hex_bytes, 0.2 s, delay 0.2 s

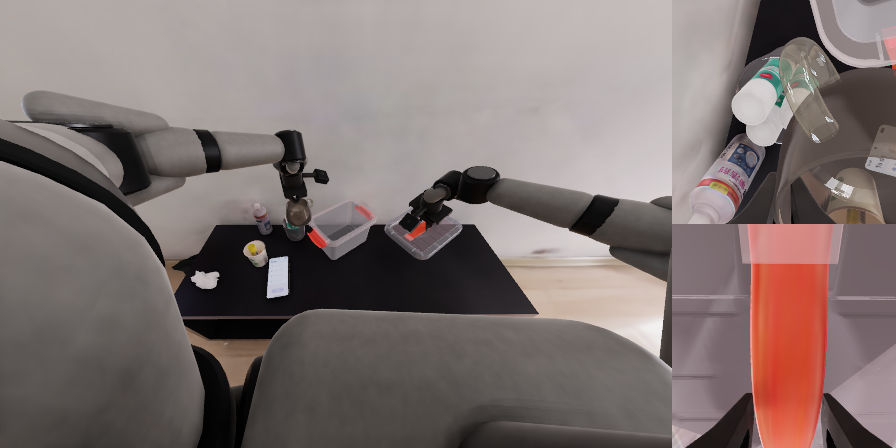R 290 443 428, 17 98 12, -59 0 81, 30. L -135 402 503, -8 97 23, 31 24 -92, 6. Base. Camera 623, 0 72 70, 100 0 0

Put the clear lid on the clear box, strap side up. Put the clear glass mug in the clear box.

7D58227D77E17F1811FFF8E682E7FB7F980A814FFF800800800
